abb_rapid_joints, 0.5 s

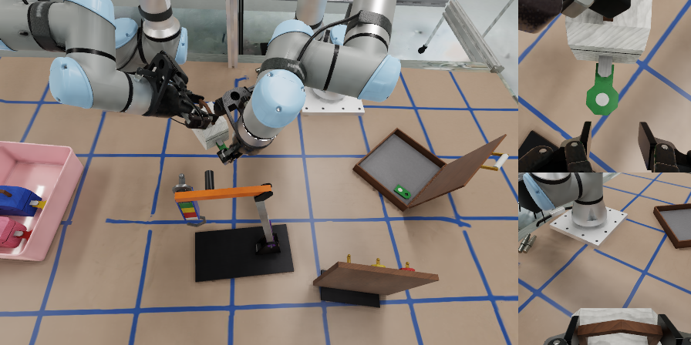R joints 90 -90 104 -72 -50 -135, 364 -68 291, -41 65 -64, 85 53 0, 71. L joints -107 -107 -85 -90 73 129, 466 7 243, -30 -22 -93, -57 82 -1, 46. Camera 866 12 838, -50 7 -86, 3 100 6
T_ROB_R: MoveAbsJ [89.6,-89.6,103.9,-72.5,-49.7,-134.9], vmax, fine, tool0;
T_ROB_R: g_MoveTo 71.0;
T_ROB_L: MoveAbsJ [-107.3,-106.9,-85.1,-89.5,72.7,128.9], vmax, fine, tool0;
T_ROB_L: g_MoveTo 46.0;

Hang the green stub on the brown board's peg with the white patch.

T_ROB_R: MoveAbsJ [65.2,-100.2,116.9,-78.9,-46.3,-129.1], vmax, fine, tool0;
T_ROB_R: g_MoveTo 31.3;
T_ROB_L: MoveAbsJ [-90.3,-90.4,-106.2,-76.5,73.5,98.8], vmax, fine, tool0;
T_ROB_L: g_MoveTo 45.5;
